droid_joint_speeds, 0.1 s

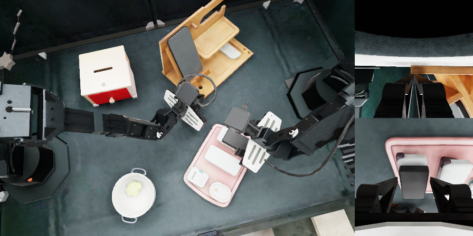R joints 27 -2 38 -26 50 89, -90 -156 55, 25 26 -93, -72 70 1, 54. L joints -2 32 21 -53 -39 31, 85 -89 23, 48 -79 -39, 85 52 -2, 0. Camera -181 22 665, 32 -3 -95, -22 -97 -5

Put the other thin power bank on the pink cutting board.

[-0.02, -0.22, -0.19, 0.14, 0.33, -0.22, 0.00, 0.01, -0.01, 0.02, 0.05, -0.01, -0.04, 1.00]
